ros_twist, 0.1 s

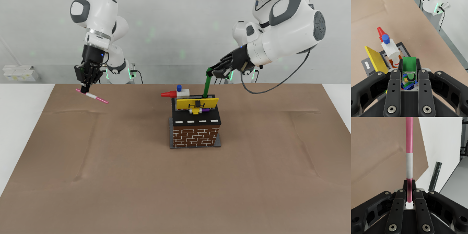R 498 -381 304, 65 -30 -70, 63 -30 72, 11. L 463 98 367, -33 -63 -70, -89 46 0, 23. Camera 1058 -40 876, -60 1 -80, 0 100 1

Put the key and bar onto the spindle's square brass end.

right_twist: {linear: {x: -0.014, y: -0.004, z: 0.004}, angular: {x: 0.00, y: 0.00, z: 0.00}}
right_gripper: {position: 0.000}
left_twist: {linear: {x: 0.000, y: 0.000, z: 0.000}, angular: {x: 0.00, y: 0.00, z: 0.00}}
left_gripper: {position: 0.000}
